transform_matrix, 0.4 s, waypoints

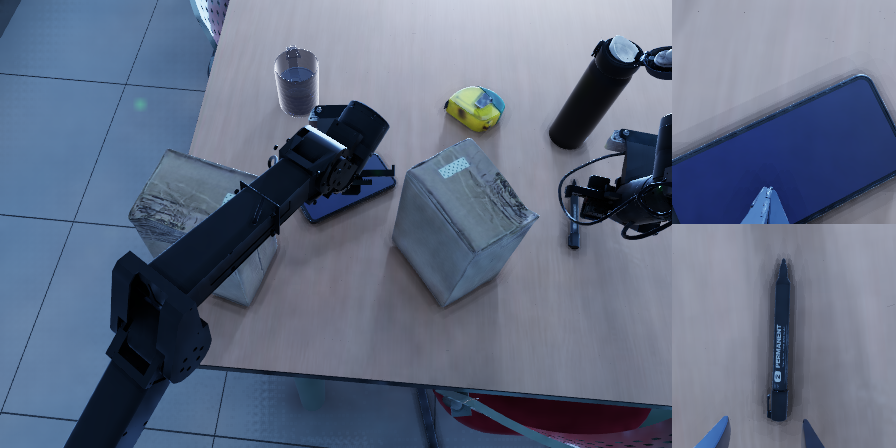R 524 -339 94, 38 5 -92, -7 -99 -8, 35. L 544 62 62, 51 4 -86, 14 -99 4, 0. Camera 100 9 758, 46 6 -89, 15 -99 1
right matrix: 0.921 -0.072 0.382 0.524 -0.097 -0.994 0.045 -0.339 0.377 -0.079 -0.923 0.094; gripper: 0.035
left matrix: 0.847 0.140 0.513 0.544 0.141 -0.989 0.037 0.062 0.513 0.041 -0.858 0.062; gripper: 0.000

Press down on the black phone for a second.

right matrix: 0.921 -0.072 0.382 0.524 -0.097 -0.994 0.046 -0.339 0.376 -0.079 -0.923 0.094
left matrix: 0.838 0.139 0.528 0.547 0.141 -0.989 0.037 0.061 0.527 0.043 -0.849 0.069
